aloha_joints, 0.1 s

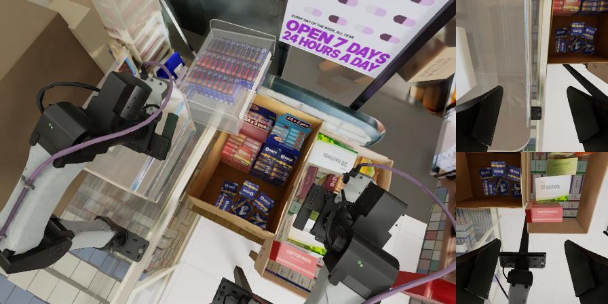R joints -10 85 103 -84 -4 -9, 273 -271 604, 41 0 -91, 0 -100 0, 87. L joints -14 87 112 -87 -7 -13, 282 172 638, 49 0 -87, 0 -100 0, 87. Camera 159 -87 1228, 27 13 -95, 43 -90 0
[-0.238, 1.516, 1.954, -1.511, -0.116, -0.219, 1.00, -0.169, 1.478, 1.795, -1.474, -0.075, -0.162, 1.00]

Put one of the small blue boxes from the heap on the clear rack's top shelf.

[-0.230, 1.489, 1.970, -1.464, -0.112, -0.201, 1.00, -0.077, 1.421, 1.629, -1.336, -0.019, -0.037, 1.00]
